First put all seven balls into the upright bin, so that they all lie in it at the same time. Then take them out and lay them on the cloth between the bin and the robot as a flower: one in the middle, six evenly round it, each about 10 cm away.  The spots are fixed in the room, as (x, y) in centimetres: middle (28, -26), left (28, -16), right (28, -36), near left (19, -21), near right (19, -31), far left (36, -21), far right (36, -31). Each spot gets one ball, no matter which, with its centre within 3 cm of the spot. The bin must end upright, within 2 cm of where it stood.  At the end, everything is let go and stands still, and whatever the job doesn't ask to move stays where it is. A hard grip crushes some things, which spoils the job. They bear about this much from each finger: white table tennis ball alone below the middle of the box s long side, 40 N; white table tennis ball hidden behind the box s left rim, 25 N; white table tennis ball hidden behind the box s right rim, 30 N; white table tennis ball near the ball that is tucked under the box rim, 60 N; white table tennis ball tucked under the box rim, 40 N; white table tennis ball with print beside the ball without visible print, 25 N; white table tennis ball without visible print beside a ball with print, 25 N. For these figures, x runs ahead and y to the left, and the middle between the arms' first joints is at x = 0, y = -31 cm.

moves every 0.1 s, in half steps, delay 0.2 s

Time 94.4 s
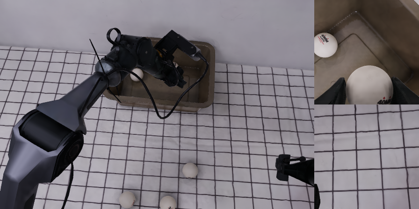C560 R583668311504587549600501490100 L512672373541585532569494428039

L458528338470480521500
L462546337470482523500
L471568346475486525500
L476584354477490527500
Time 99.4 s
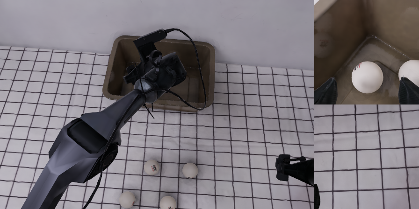C560 R583668311504587549600501490100 L487685389464574556586504550055

L492558519
L500542514
L507524509504502496495
L511512505504502496495
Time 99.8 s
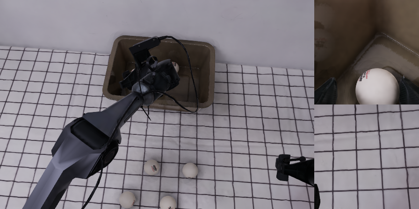C560 R583668311504587549600501490100 L484695392462574555585506552055

L508506503502502496492
L508504503502502498492
L506504501502502498492
L508504501502502498492
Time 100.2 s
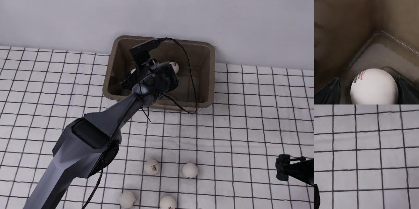C560 R583668311504587549600501490100 L484696392462574556586505551045

L506504501500502498492
L504500502500500498492
L504500502500500498492
L504500500500500498495
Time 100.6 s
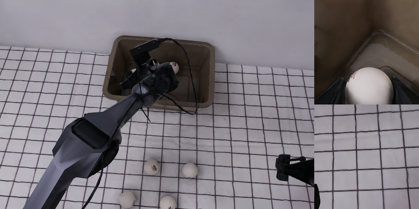C560 R583668311504587549600501490100 L484697392463574556586504551039

L504500500500500498506
L502472500
L502444498
L500448498
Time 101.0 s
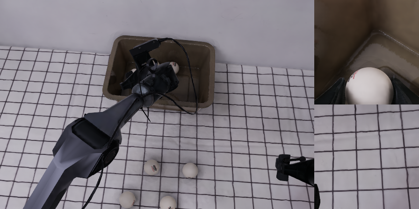C560 R583668311504587549600501490100 L485697393464574556586503551039

L498460498
L496478496
L493490495
L493492495
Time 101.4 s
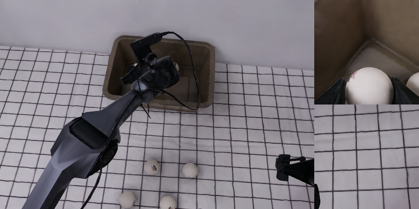C560 R583668311504587549600501490100 L486691393465574558587502550039

L493492495
L496492496
L496494498
hold
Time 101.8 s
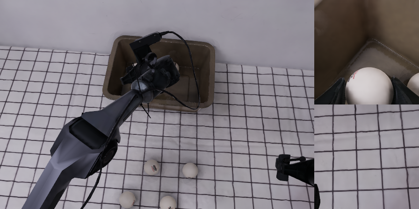C560 R583668311504587549600501490100 L486690393465574557586502550039

hold
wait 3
L507472487498504500500
L513444474496506498500
L513414434486518500500
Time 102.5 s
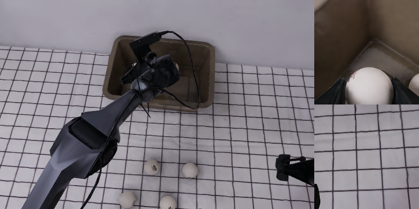C560 R583668311504587549600501490100 L485690393464574557586503551039

L509402400474528501500
L501420365462542504500
L491442346452548505500
L478476335450556504500
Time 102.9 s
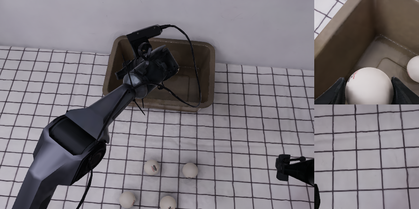C560 R583668311504587549600501490100 L486672380471581552592507539039

L469496332449560498500
L467520333453562493500
L472534336458562487500
L473560350462556484500
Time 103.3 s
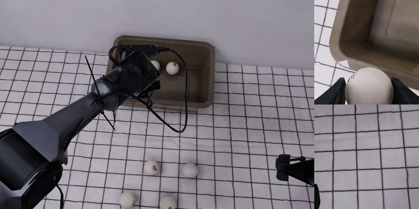C560 R583668311504587549600501490100 L480667351484593533599515506039

L474582358464550484500
L482602393468538487500
L490614425473528491500
L498604462479516494500
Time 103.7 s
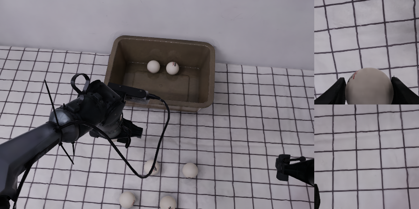C560 R583668311504587549600501490100 L474676328497599516597507478039

L502596484484510498500
L502576496488504499500
L502560498492502501500
L502542498
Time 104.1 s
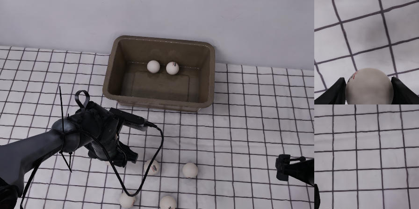C560 R583668311504587549600501490100 L473691321500600503594501467039

L502530498
L500522498498500500517
L500518498498500500517
L500516496498500500510
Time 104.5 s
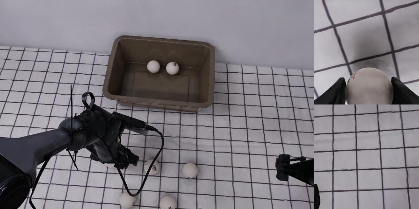C560 R583668311504587549600501490100 L473696321500600501594501466042

L500514496
L500514498
L500514496
L502490498502500498500
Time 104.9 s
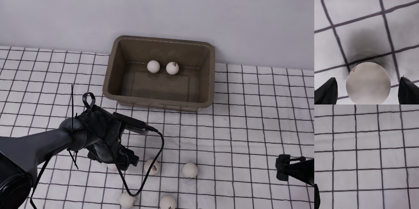C560 R583668311504587549600501490100 L473697321499600501594501466055

L504464500508500495500
L511430523517500492500
L515404543525498489500
L527398580533494488495
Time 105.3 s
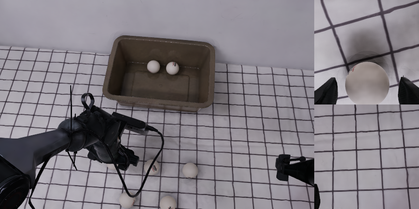C560 R583668311504587549600501490100 L474694322501600503594500466055

L534398609537490490495
L539410631537488492500
L541422638538488494500
L542442642536486496500
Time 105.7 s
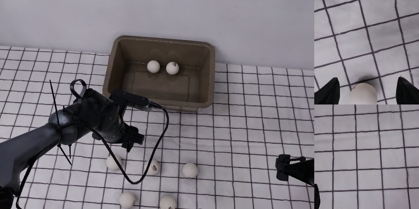C560 R583668311504587549600501490100 L479679335509597521595498468051

L542454644534486496500
L545466652536486494500
L548474658537486492500
L545498656535488492500
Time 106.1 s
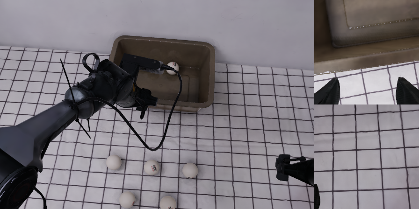C560 R583668311504587549600501490100 L488671361509591541597501475050

L545518650533490490500
L533544621523494493500
L524562594517496494500
L517554561512498497500
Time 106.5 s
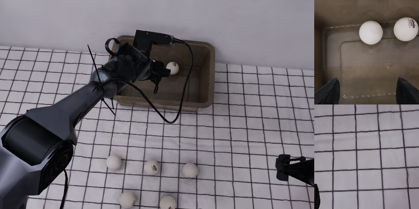C560 R583668311504587549600501490100 L495675382510583554598501480050

L515540541508500497500
L511512525508500497500
L506492517508500497500
L504482514508500497500
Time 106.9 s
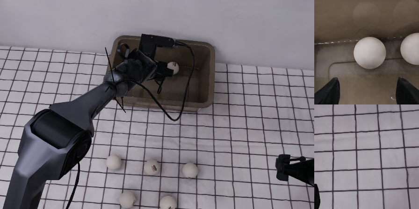C560 R583668311504587549600501490100 L497687390510582557598501481050

L503482512506500497500
L501482510
L501482510
L501486508
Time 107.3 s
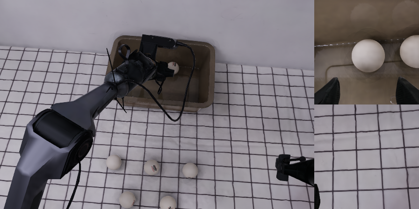C560 R583668311504587549600501490100 L498687391511581558598501481050

L503488506
L502490504
L502494502
hold
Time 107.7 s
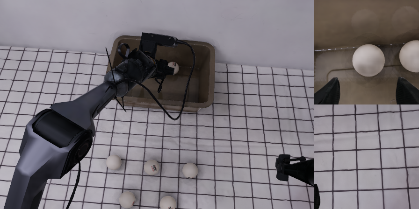C560 R583668311504587549600501490100 L498686392511580559598500481050

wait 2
L502518518
L502538536
L503554544
L500566538
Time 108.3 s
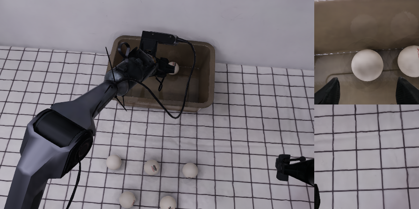C560 R583668311504587549600501490100 L498685394512579560598500481050

L501560524
L499554512
L500536502496500502495
L502524496496500502495
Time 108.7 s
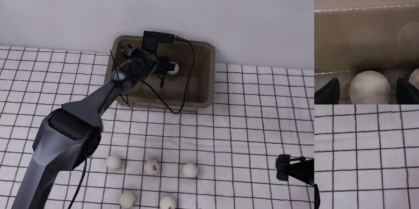C560 R583668311504587549600501490100 L499694401512578561598500481050

L501516494496500500492
L502512496496500500492
L504512496496500502492
L501512494496500502492
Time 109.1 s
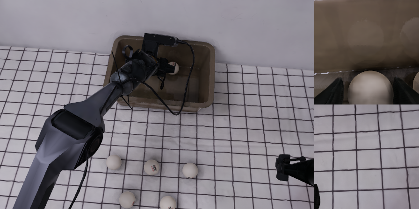C560 R583668311504587549600501490100 L499695401512579561598500481040

L499514492496500502492
L499514492496500502495
L499514492496500502495
L499482492496500500506
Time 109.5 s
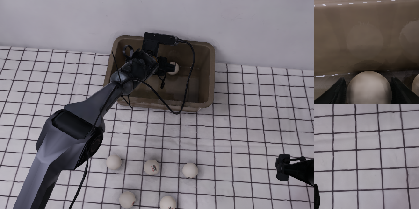C560 R583668311504587549600501490100 L499695402512578561598500481038

L497448492
L497452494
L502458500
L506470503
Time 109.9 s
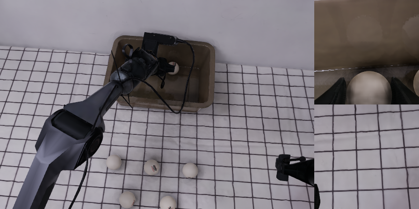C560 R583668311504587549600501490100 L498693400510581558598501482039

L504480504
L504482504
L504482504
L504486502
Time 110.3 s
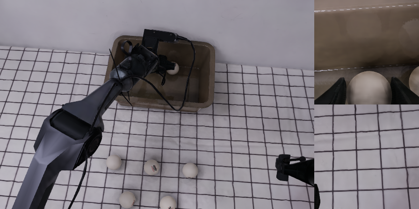C560 R583668311504587549600501490100 L499691400510581558598501482039

L502492502
hold
hold
hold
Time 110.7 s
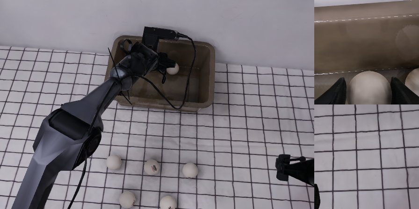C560 R583668311504587549600501490100 L499689401511580559598500481039

L502476484498502502500
L504450467
L510428428490506503500
L521420395484510504500
L528432368478516504500
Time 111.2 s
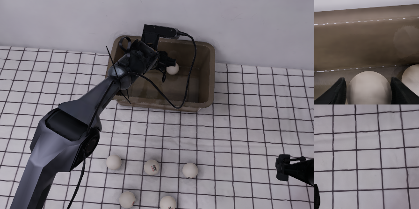C560 R583668311504587549600501490100 L499684398511580559598501481039

L530446356476520505500
L531464348474524505500
L531478344475528507500
L533500343475530507500
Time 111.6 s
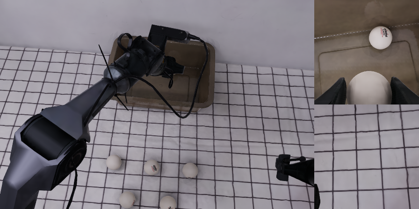C560 R583668311504587549600501490100 L505669375516586548595499470039

L535516341473532507500
L531558358471528509500
L526592374469526511500
L517616414473518511500
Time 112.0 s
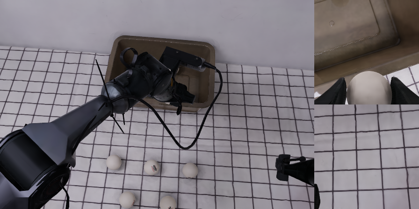C560 R583668311504587549600501490100 L512668350521592533589496454039

L508624447477512511500
L506612477485506508500
L499600492489502507500
L498576498492500505500
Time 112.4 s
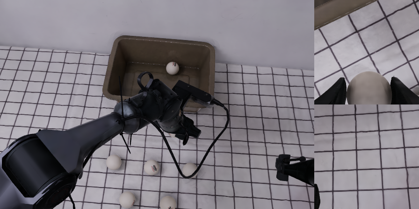C560 R583668311504587549600501490100 L514683338518596519585495448039

L498558500494500503500
L498540500
L496532498
L494524501498498502518
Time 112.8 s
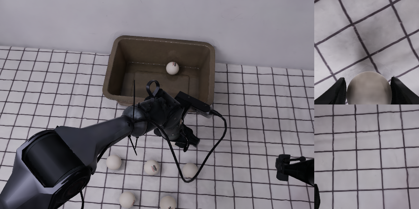C560 R583668311504587549600501490100 L515694338516598515585494447039

L494520501498498502518
L494518499498498502510
L494516499
L494514501
